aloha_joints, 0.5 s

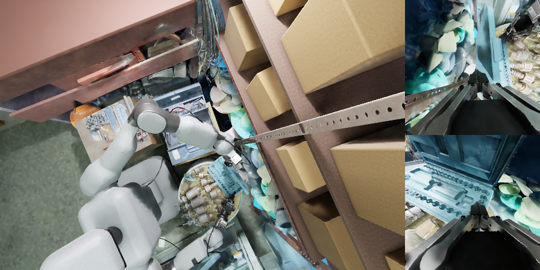R joints -78 60 31 108 8 -23 -28, 488 -200 40, 74 41 -53, 55 -82 15, 0. L joints -48 -69 104 -82 -89 19 29, 555 -34 156, 11 -49 -86, -98 -21 0, 0. Camera 427 138 1230, 3 7 -100, 90 -44 0
[-0.846, -1.211, 1.822, -1.429, -1.547, 0.331, 0.510, 0.00, -1.367, 1.045, 0.542, 1.881, 0.133, -0.400, -0.492, 0.00]

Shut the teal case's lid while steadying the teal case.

[-0.867, -1.186, 1.815, -1.519, -1.563, 0.347, 0.449, 0.00, -1.370, 1.044, 0.540, 1.878, 0.131, -0.406, -0.492, 0.00]
